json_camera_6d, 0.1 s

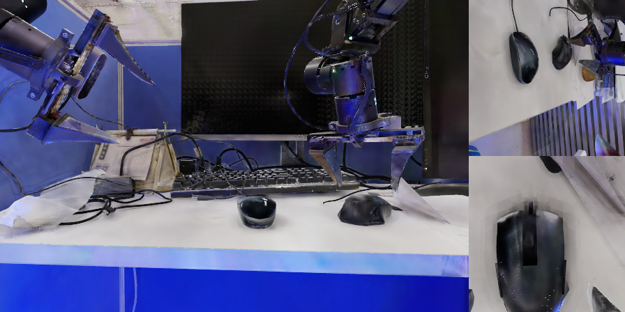R 211 41 480, 24 94 26, 73 0 -68, 80. L -136 -59 380, 79 47 40, 57 -81 -17, 87. Camera 120, 1 -100 -4
{"right": {"position": [0.211, 0.041, 0.480], "rotation": [0.636, -0.351, 0.688, 0.734, 0.001, -0.679], "gripper": 0.080}, "left": {"position": [-0.136, -0.059, 0.380], "rotation": [-0.243, -0.356, 0.902, 0.565, -0.808, -0.167], "gripper": 0.087}}

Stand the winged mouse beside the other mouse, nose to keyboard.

{"right": {"position": [0.212, 0.052, 0.487], "rotation": [0.630, -0.352, 0.692, 0.744, 0.020, -0.668], "gripper": 0.081}, "left": {"position": [-0.136, -0.059, 0.380], "rotation": [-0.243, -0.356, 0.902, 0.565, -0.808, -0.167], "gripper": 0.088}}
